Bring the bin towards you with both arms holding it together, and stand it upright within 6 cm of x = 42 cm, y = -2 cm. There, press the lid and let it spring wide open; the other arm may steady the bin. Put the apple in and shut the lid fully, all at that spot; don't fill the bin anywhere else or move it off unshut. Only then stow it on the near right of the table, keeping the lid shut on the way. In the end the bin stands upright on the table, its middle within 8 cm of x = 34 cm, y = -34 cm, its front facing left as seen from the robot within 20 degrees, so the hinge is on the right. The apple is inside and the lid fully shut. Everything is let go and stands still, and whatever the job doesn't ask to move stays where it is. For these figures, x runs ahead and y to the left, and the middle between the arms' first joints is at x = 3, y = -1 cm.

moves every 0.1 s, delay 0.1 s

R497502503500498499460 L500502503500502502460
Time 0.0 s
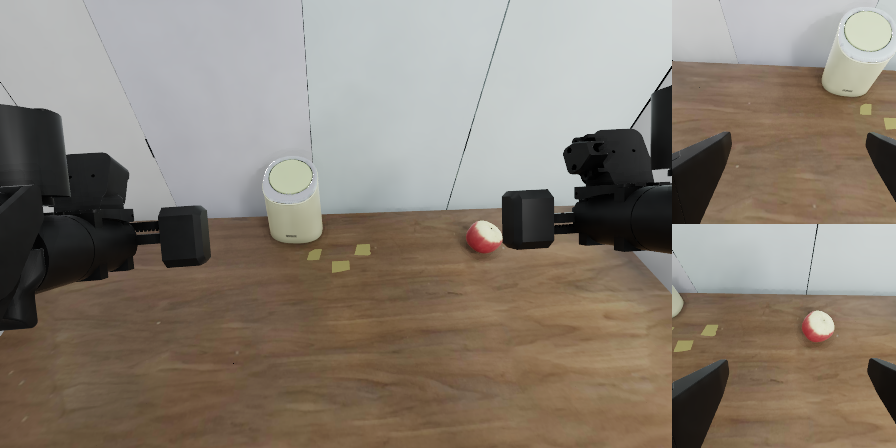C544 R569574330495564576600500507087 L442576323494565576600499509087

R493504506501495497460 L501505507500504503460
R484510514502489494468 L503511516501510507468
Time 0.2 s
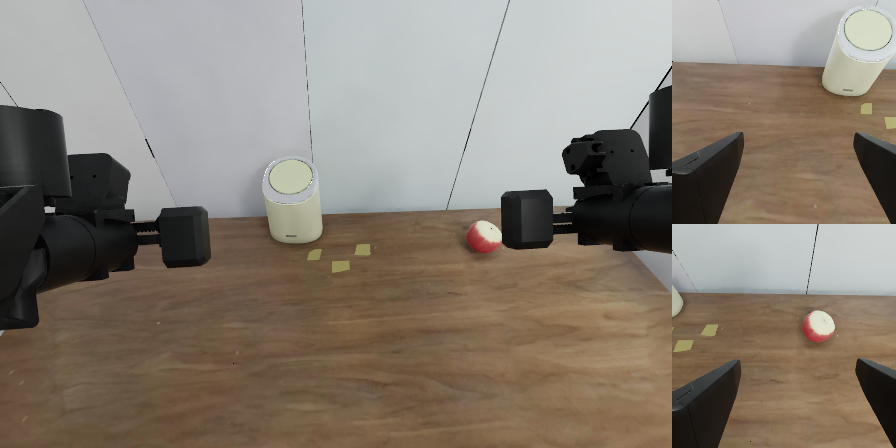C544 R568575331494564576600499508061 L442576323494565576600501507060

R477514520503484491489 L504515522501514511490
R469521527505478487507 L505521530502519516508
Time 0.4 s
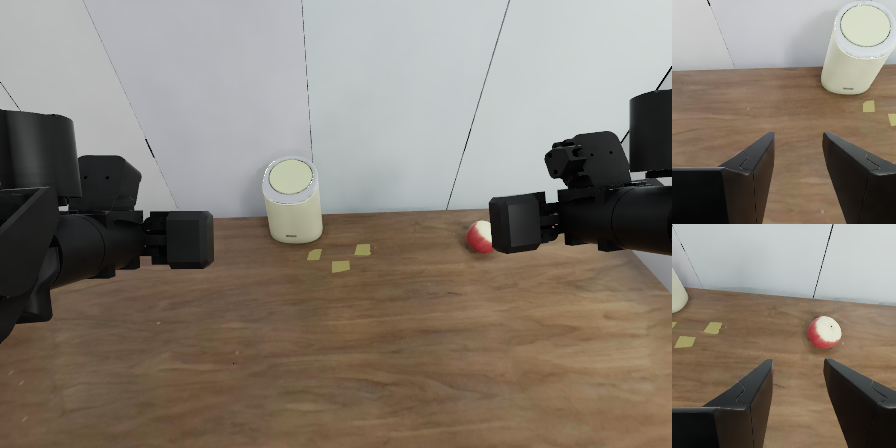C544 R565577334490563577598495517036 L443579327496564576600506500036

R463524532506475485500 L505525535503522519500
R458527536508473484500 L505526538504523520500
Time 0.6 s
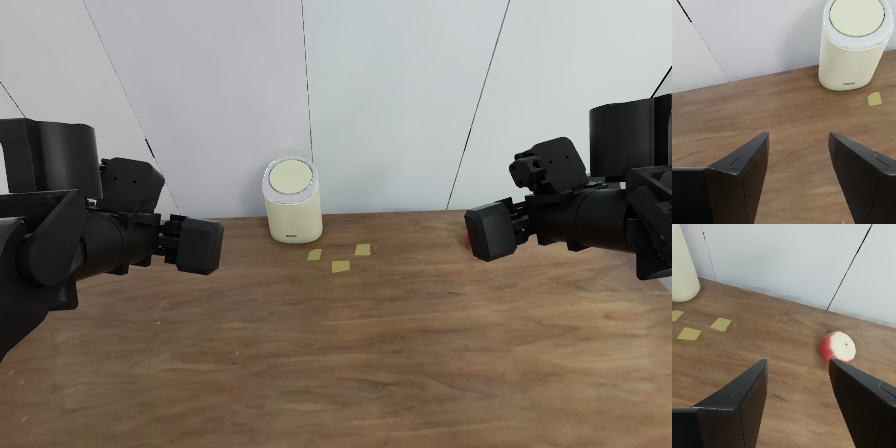C544 R558582339483562577594485532038 L444583333499563577597518486038

R457527537509472483500 L505526538504524520500
R457527537511473483500 L506527538505523520500
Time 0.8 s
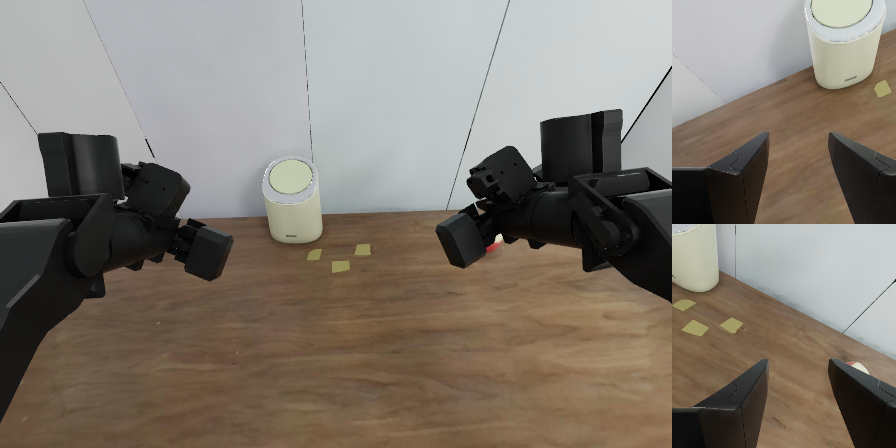C544 R549587346475560576583474548037 L444589341504562578591531471038

R457526537512473483500 L506526538506523520500
R457527538513475484500 L506526538507523521500
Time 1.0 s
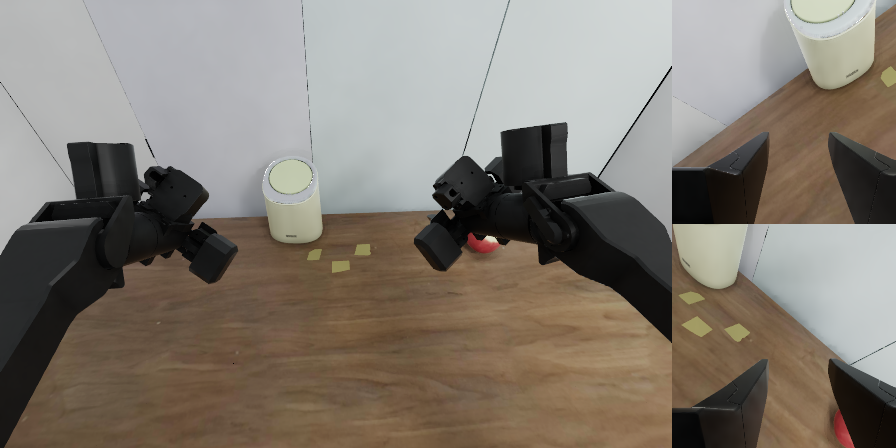C544 R541593354467558575569461561037 L445595348509560579579544458038

R457527538513475483500 L506525537507523521500
R457526537515476484500 L506526537508522521500
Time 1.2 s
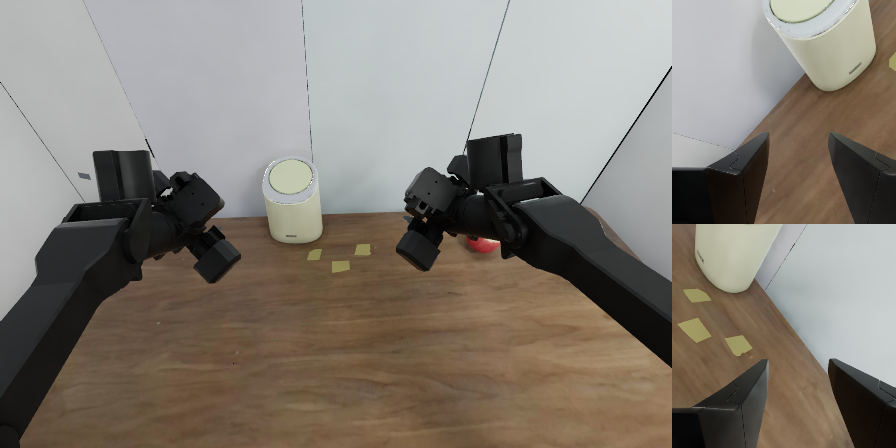C544 R532599361460555573552449568037 L446600356514559580565556448038

R457526537516476484500 L506525538509522521500
R458526537516477485500 L505524537509522521500
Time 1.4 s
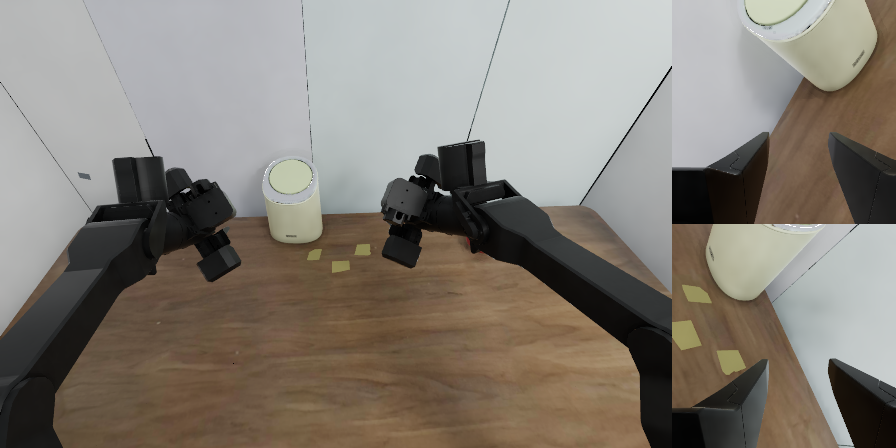C544 R524605368453553571534437570037 L447606363518557580547567442038

R458525536516478485500 L505524537510521520500
R465522530515482488500 L505521531509518517500
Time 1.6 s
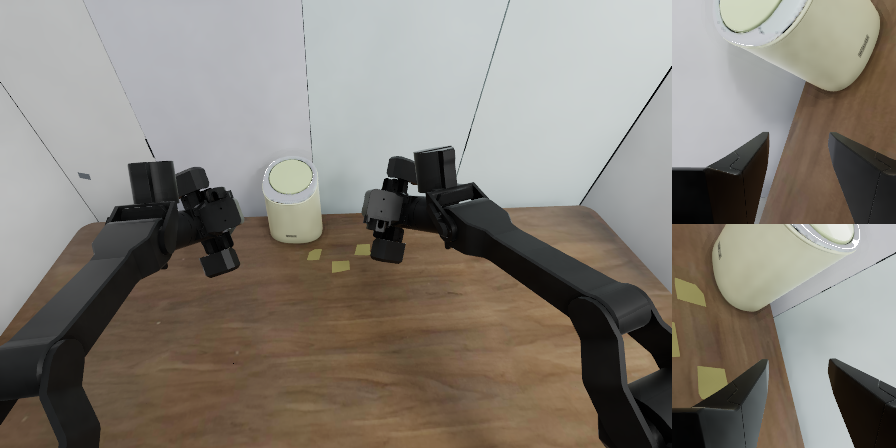C544 R515611376446550568516427566037 L448612371523555580528575440038

R470518525513486490500 L504518527508515515500
R481512517509491494500 L503511518506510510500
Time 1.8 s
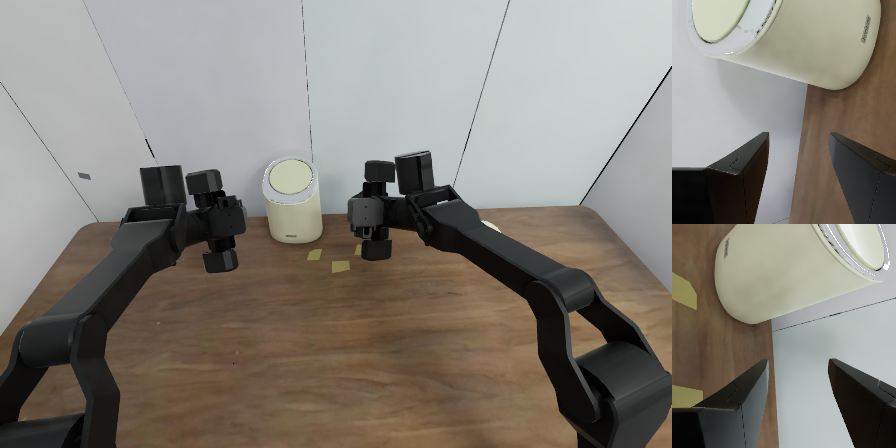C544 R508616381442548566502420560037 L449616377527553580512581442038

R488506511506494496500 L502506512504507507500
R494502505503497498500 L501502505502503503500
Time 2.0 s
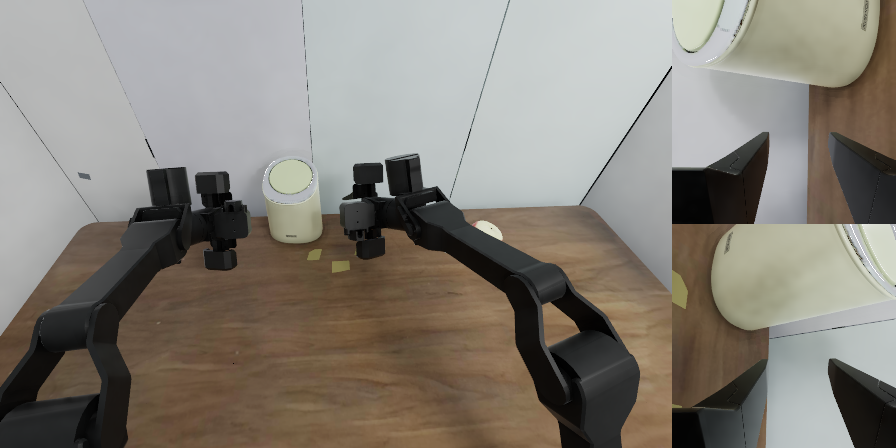C544 R505619384440547565495417556037 L449619380529552580502583445038

R498500502
hold
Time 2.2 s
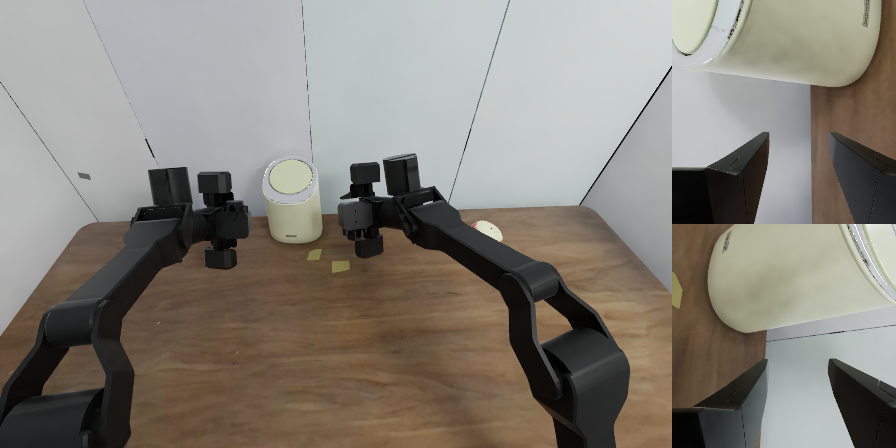C544 R504619385439546564494416554037 L449619381529552580500584445038

hold
hold
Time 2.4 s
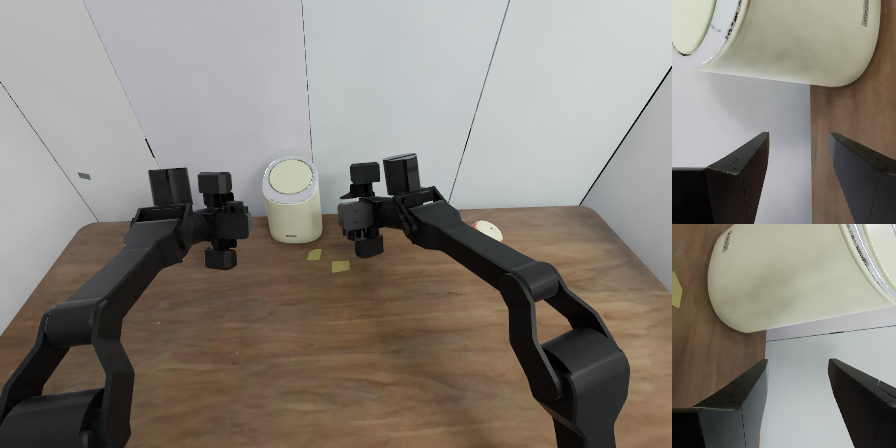C544 R504619385439546564494416554037 L449619381529552580500584446038

R495502504 L503502506
R492505509 L507504511
R485511518500502500500 L514510522500501499500
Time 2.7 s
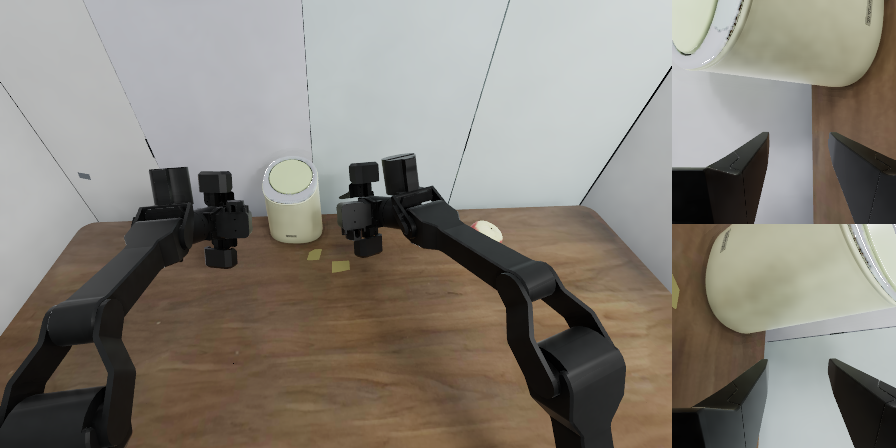C544 R503619386439546564494416554037 L450620382529552580500584446038

R480515525 L518513530500502499500
R479511520 L519511525
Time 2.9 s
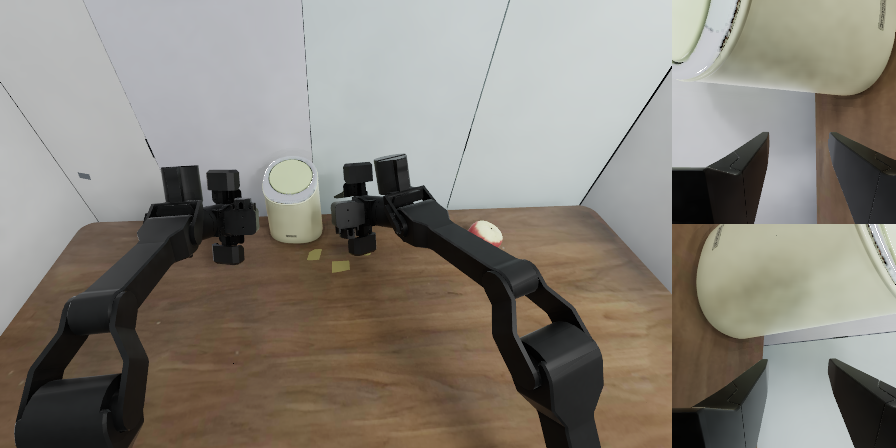C544 R500622390440546565494416554037 L453622387530552580500584446038

R480507511500501500500 L519507517
R485502505 L516503508
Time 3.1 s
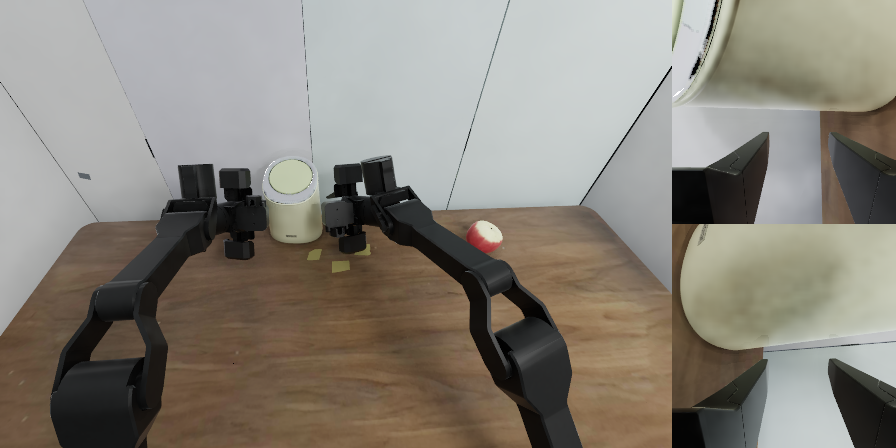C544 R495625393440546565494416554037 L457624392531552580500584446038

R488500502 L513500504
R491500500 L510500501
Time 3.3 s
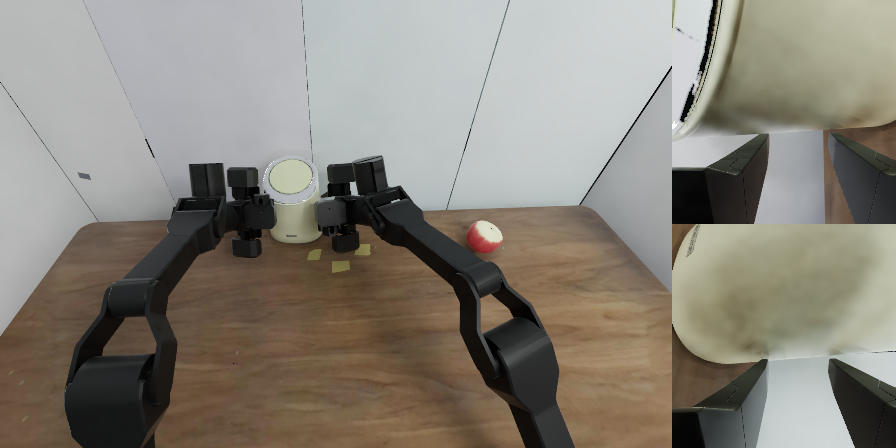C544 R493625395441546566495416554037 L459625393531552580500584446038

R489500498 L511500501
R491497498 L510497500
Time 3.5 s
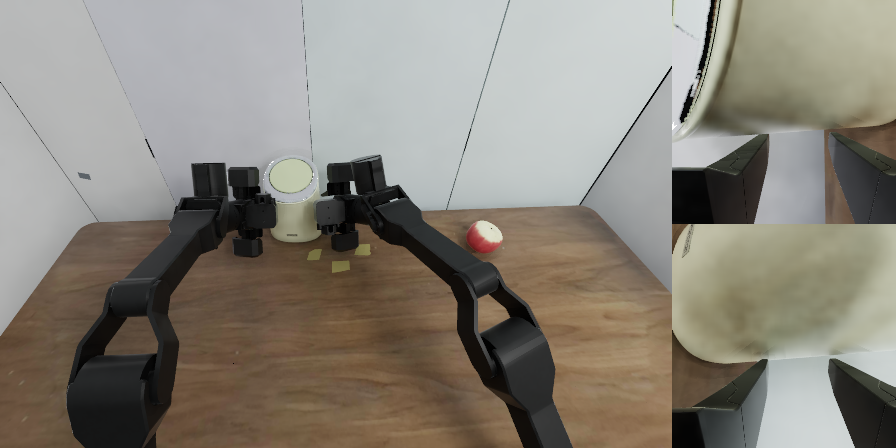C544 R493625395443546568495416554037 L459625393529552580500584446038

R492494497 L508494499
R493489496 L507489499
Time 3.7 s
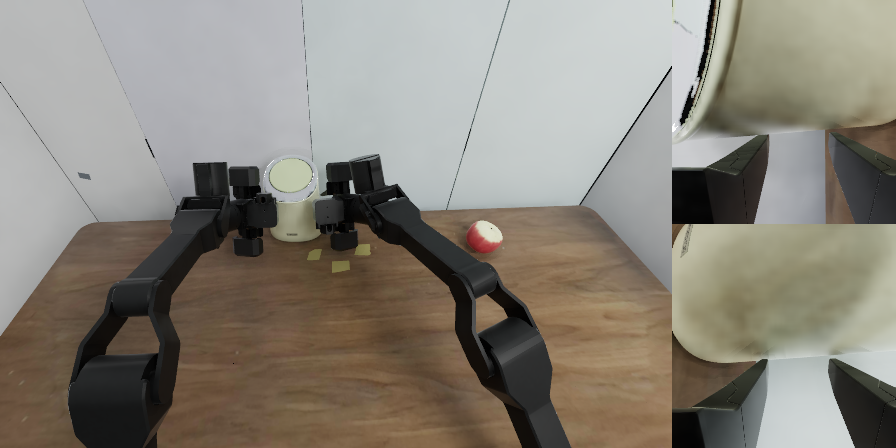C544 R493625396443547568495416554037 L459625394528553580500584445038

R493483495 L507484499
R493484496 L508485499
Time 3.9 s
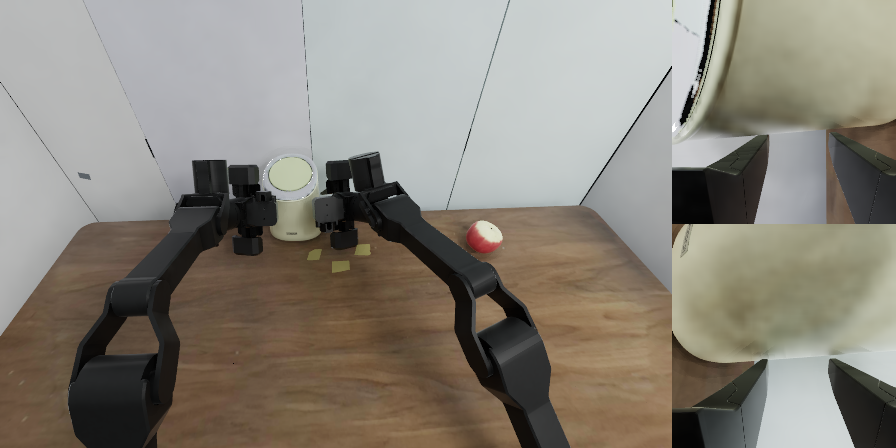C544 R493623396444547568495416555037 L459623394528553580500583445038

R492489496 L508488499
R492494496 L508494499
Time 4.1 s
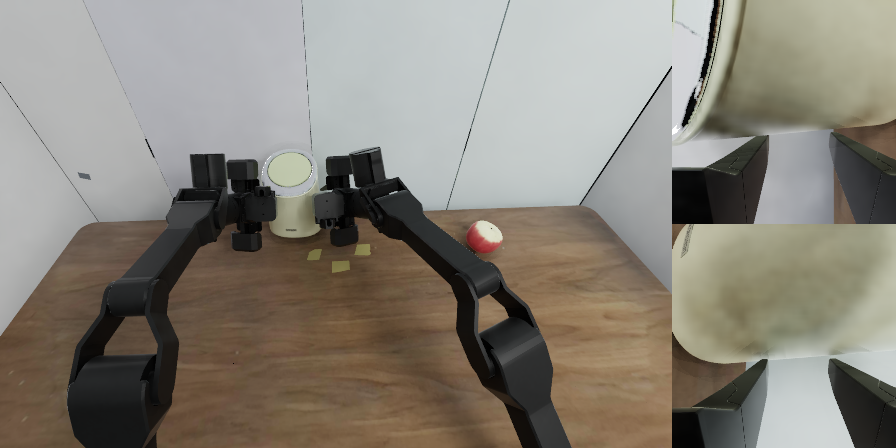C544 R493621395443547568496416554037 L459621394528553580500583445038

R493495497 L508496499
R493496497 L508498499
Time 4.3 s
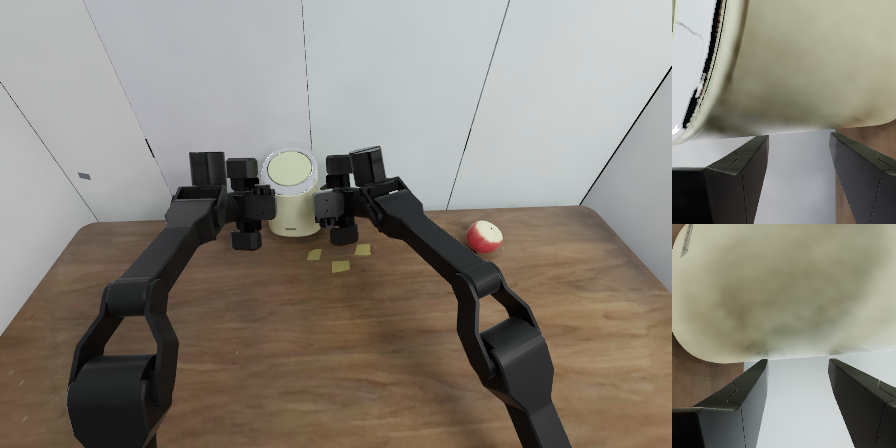C544 R493620395443546568496416554037 L459620394528553580500583445038

R493496497 L508498499
R493497498 L508497499
R493497498 L508497499
R493497498 L508497499
R493497498 L508497499
R493497498 L508498499
R493497498 L508497499
R493497498 L508497499
R493497498 L508497499
R493497498 L508497499
R495496493500499501500 L510497496
R497496489 L512497492500503500500
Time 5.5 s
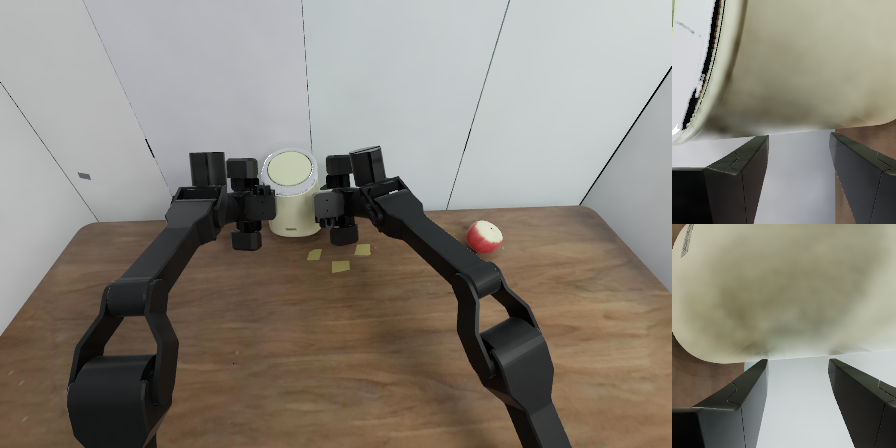C544 R493620395444547568496416554037 L459620393528553580500583445038

R501496479500500501500 L517495484500505500500
R504496471501501501500 L520494477501506499500
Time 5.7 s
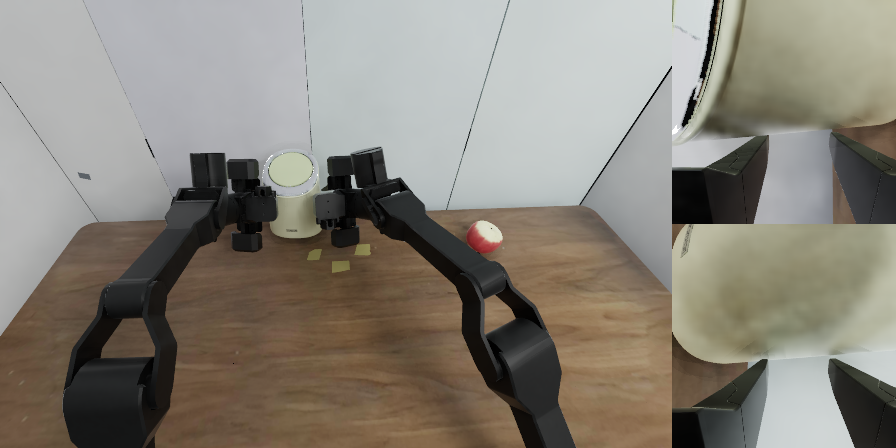C544 R494620393444547568496416554037 L460620391528553580500583444038

R510495461501503501500 L524495467501506499500
R513496453500503501500 L528496461501507499500
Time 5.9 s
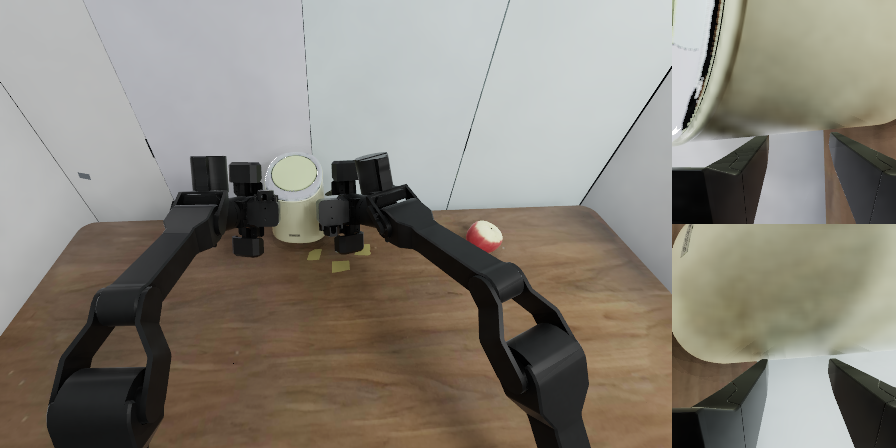C544 R497619387446546570498416554037 L463619386530553579498583445038

R516499447499504501500 L532497455500508500500
R517500445500504501500 L532498453500509500500
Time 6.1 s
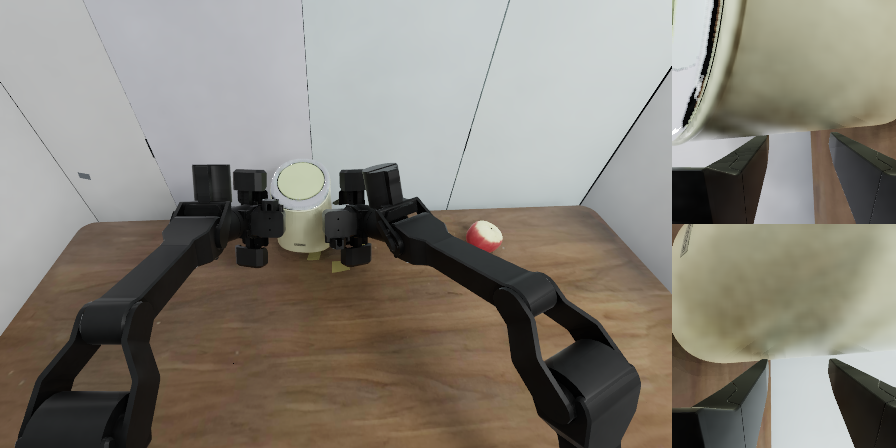C544 R501619378449547572500416554037 L467618379533553578496583445038

R518500444500504501500 L532500452500509499500
R518500445500504501500 L533500452500509499500
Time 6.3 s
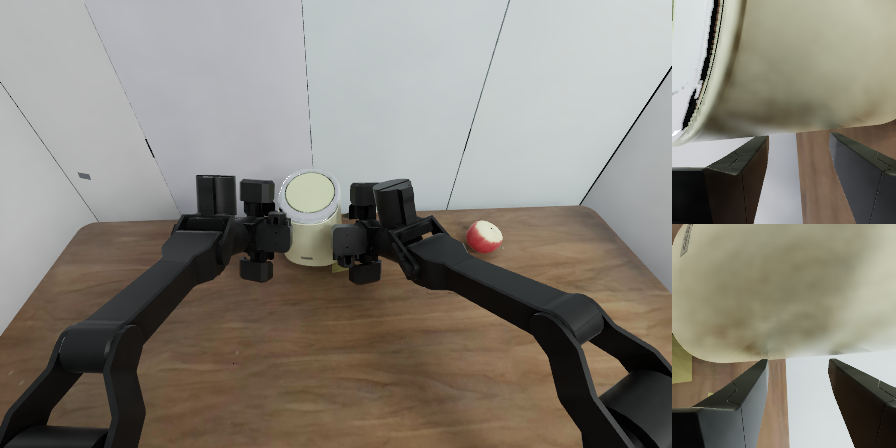C544 R506618368452547574502416554037 L472618370536554576494583445038

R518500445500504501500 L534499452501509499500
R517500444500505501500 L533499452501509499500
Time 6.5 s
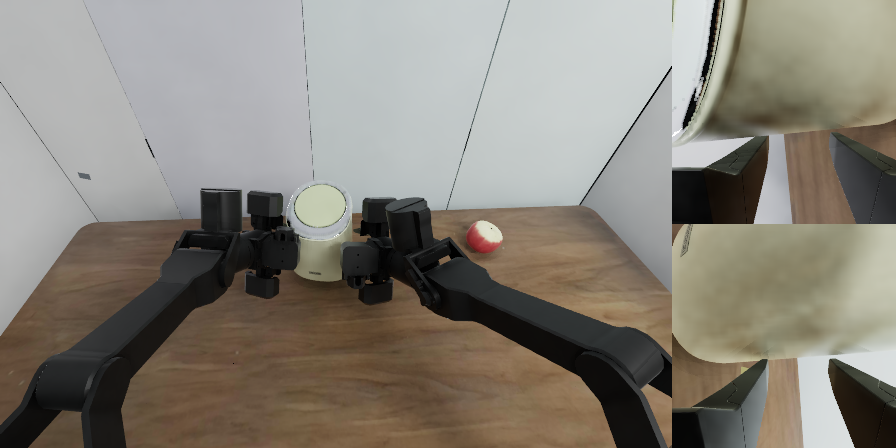C544 R511618357456547576504416554037 L478618361539554575491583445038

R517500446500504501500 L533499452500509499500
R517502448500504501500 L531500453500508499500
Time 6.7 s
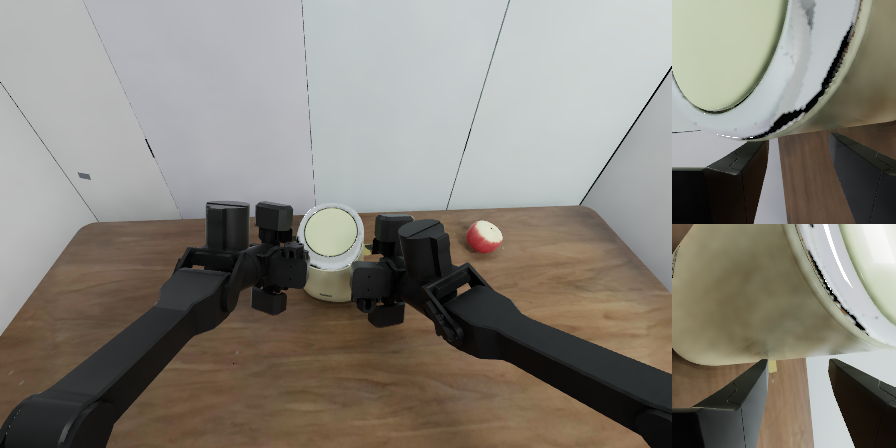C544 R516618346459546579507416553037 L483617352543552574489584447038

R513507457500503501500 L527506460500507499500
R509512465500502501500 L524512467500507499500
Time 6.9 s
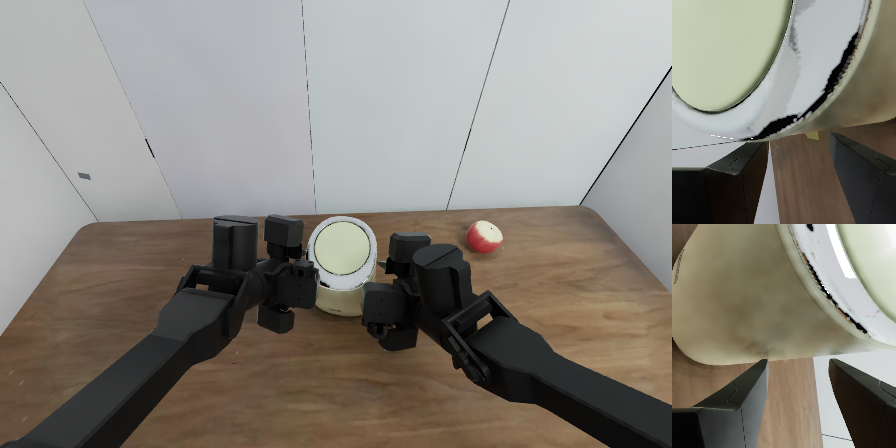C544 R520618337463546581509415553037 L488617344545553572487584447038

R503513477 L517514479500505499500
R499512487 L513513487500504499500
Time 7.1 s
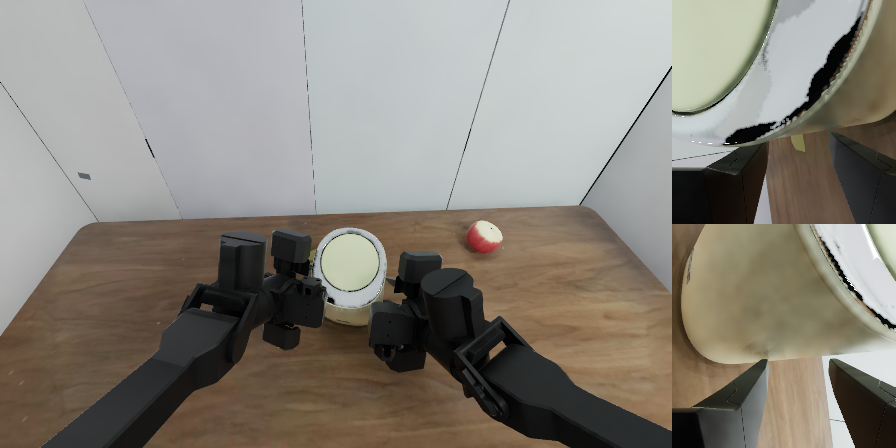C544 R523621331465546582511415552038 L490620339546552572486584448039

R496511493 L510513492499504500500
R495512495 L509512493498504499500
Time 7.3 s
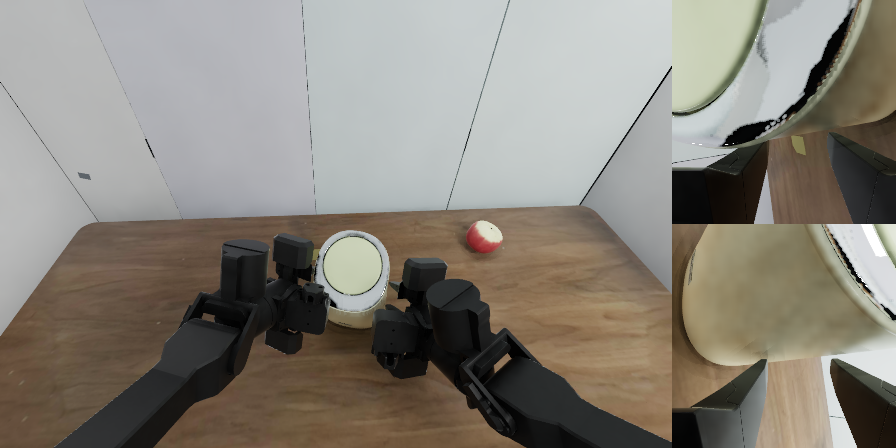C544 R523621330464544583512414550039 L491620338546550573486585450038

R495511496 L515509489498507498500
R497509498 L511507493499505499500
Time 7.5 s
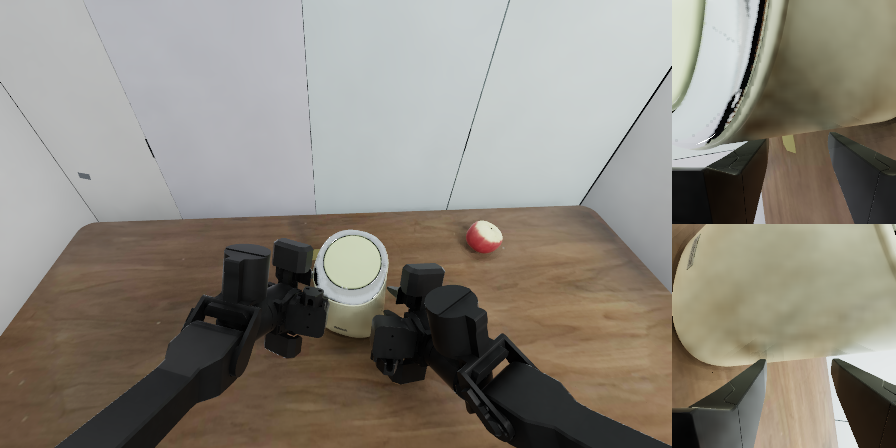C544 R523624329464544582511415551039 L491623337546552572486584448039

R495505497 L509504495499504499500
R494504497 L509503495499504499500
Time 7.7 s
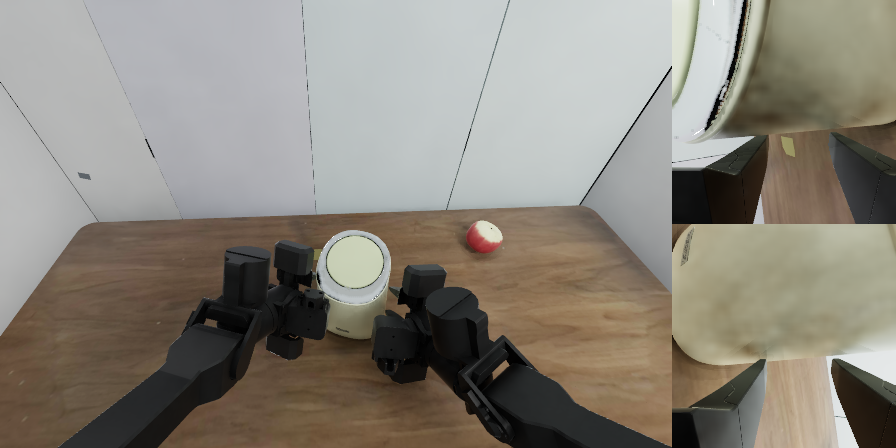C544 R524624329465544583512414550039 L491623337547551572486585448039

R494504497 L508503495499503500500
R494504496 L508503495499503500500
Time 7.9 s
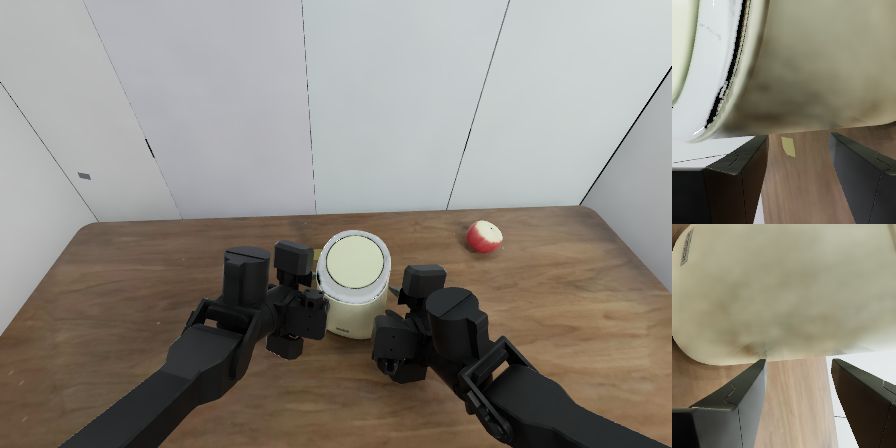C544 R524624330465544583512414550039 L491623337547551572487585448039

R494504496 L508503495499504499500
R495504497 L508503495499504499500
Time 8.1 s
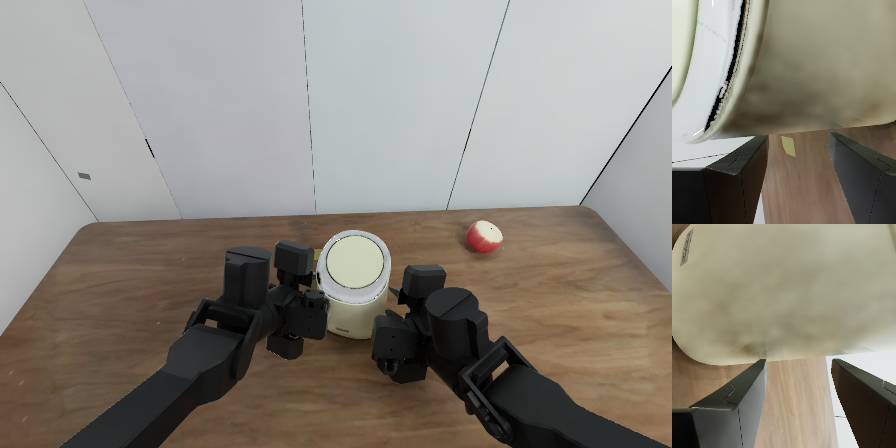C544 R524624330465543583512414550039 L491623337547551572486585449039

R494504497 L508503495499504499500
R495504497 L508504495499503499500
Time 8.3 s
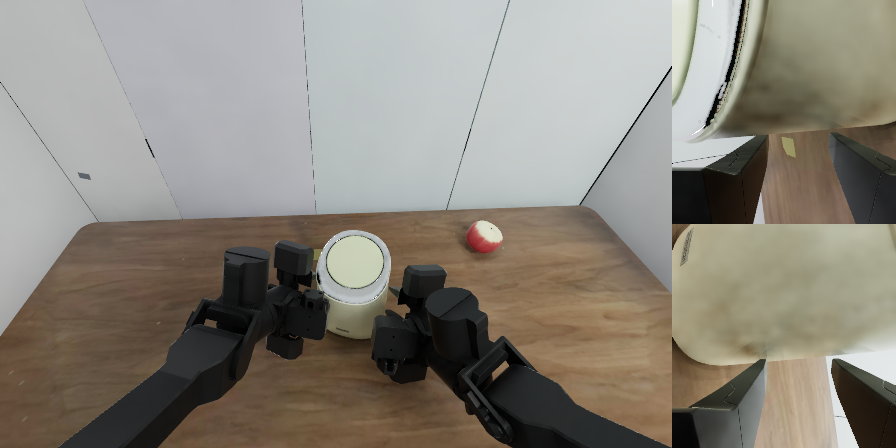C544 R524624330465543583512414550039 L491623337547551572487585449039

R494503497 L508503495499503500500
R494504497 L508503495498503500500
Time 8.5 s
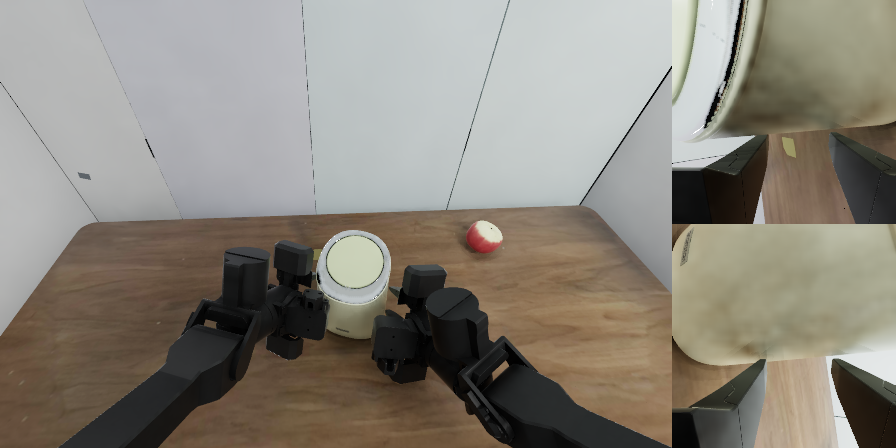C544 R524624330465543583512414550039 L491623337547551572487585449039

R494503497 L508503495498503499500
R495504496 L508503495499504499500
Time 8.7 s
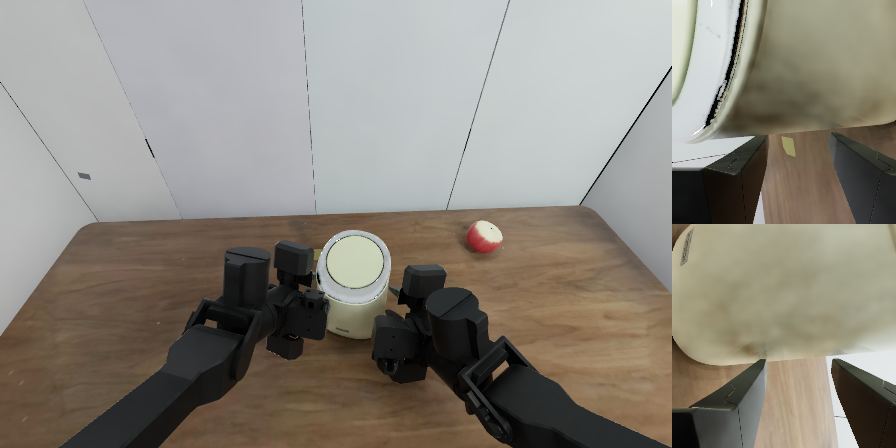C544 R524624330465544583512414550039 L491623337547551572487585449039

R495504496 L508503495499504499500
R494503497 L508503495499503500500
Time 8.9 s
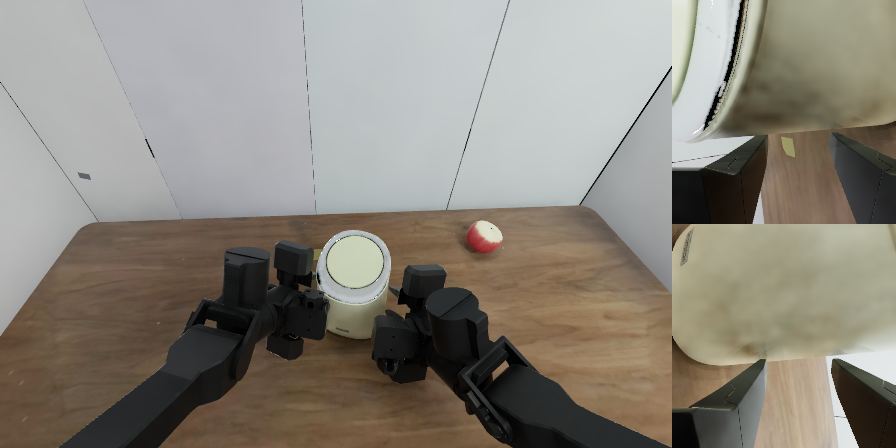C544 R524624330465544583512414550039 L491624337547551572487585449039

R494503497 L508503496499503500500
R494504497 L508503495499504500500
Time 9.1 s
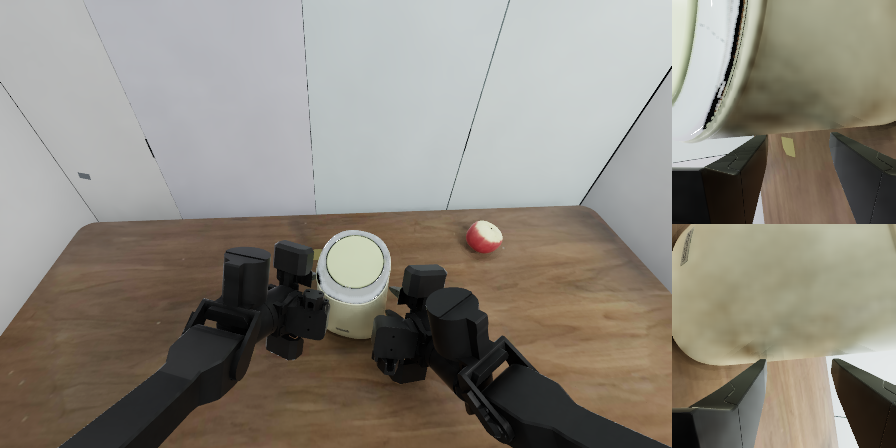C544 R524624330465544583512414550039 L491624337547551572487585449039

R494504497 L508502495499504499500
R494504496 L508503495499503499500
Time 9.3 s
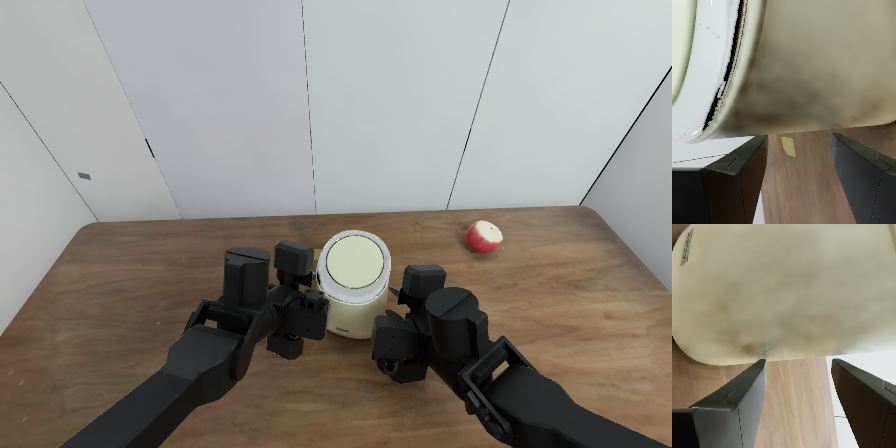C544 R524624330465544583512414550039 L491624337547551572486585449039

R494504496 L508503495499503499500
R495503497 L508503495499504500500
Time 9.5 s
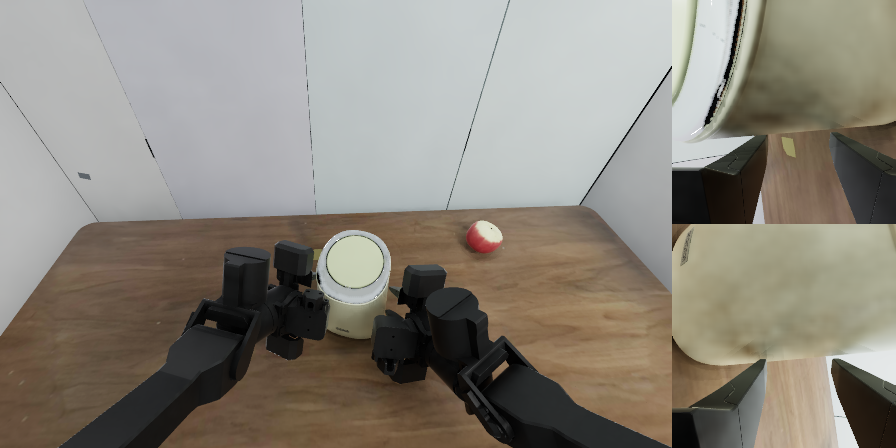C544 R524624330465544583512414550039 L491624337547551572487585449039

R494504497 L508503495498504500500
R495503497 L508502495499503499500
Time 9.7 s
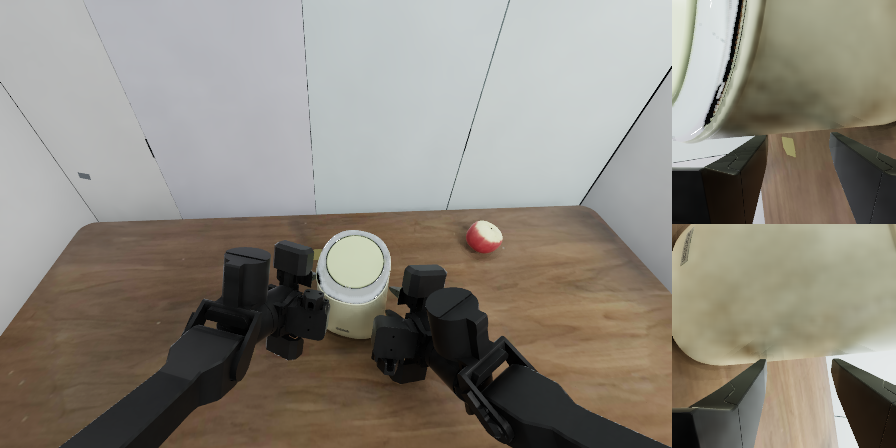C544 R524624330465543583512414550039 L491624337547551572486585449039

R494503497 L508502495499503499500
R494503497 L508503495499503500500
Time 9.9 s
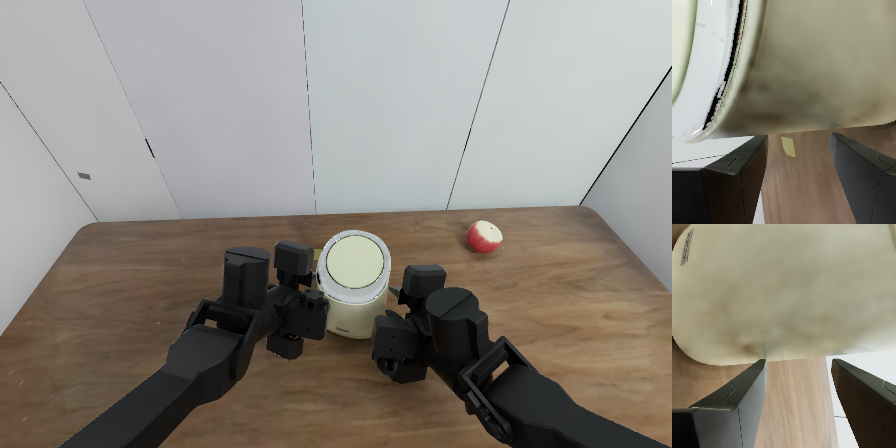C544 R524624330465544583512414550039 L491624337547551572487585449039

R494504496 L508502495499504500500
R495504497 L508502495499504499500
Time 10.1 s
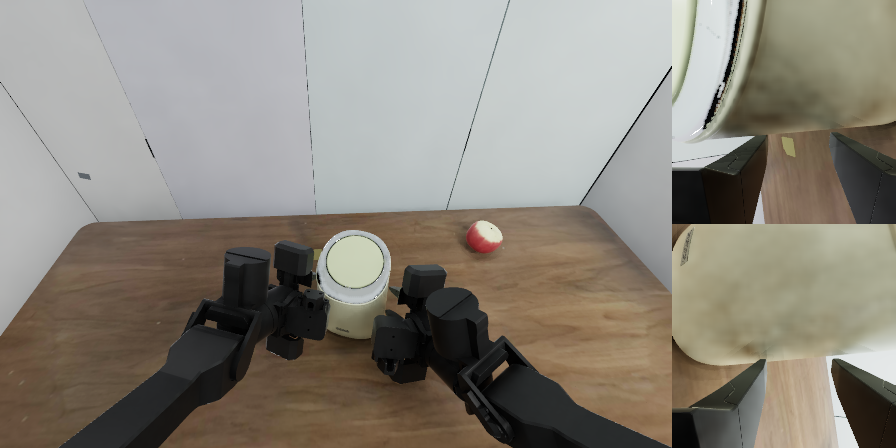C544 R524624330465544583512414550039 L491624337547551572487585449039

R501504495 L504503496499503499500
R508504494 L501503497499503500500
